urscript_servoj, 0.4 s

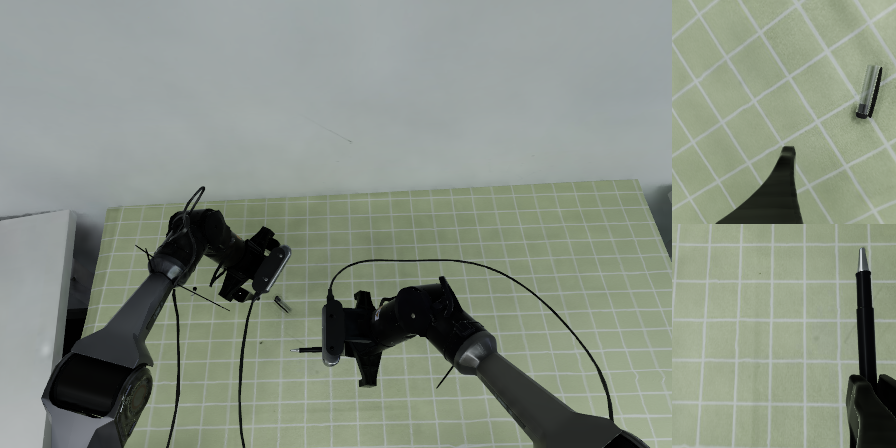R joints 31 95 -66 32 54 -75, 260 -34 135, 0 49 -87, 100 -1 -1, 7. L joints -16 120 -98 -20 66 116, 413 107 83, 2 -31 -95, -81 55 -20, 77. Camera 74 -34 895, 48 0 -88, -4 -100 -2
servoj([0.5494, 1.6499, -1.1441, 0.5553, 0.9421, -1.3163]) # right
rq_move(236) # right
servoj([-0.2851, 2.0985, -1.7191, -0.3405, 1.1592, 2.0301]) # left
rq_move(60) # left

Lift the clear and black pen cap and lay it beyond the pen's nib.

servoj([0.5487, 1.6499, -1.1442, 0.5553, 0.9422, -1.3177]) # right
rq_move(255) # right
servoj([-0.3503, 2.1723, -1.7064, -0.3118, 1.1608, 1.9836]) # left
rq_move(173) # left
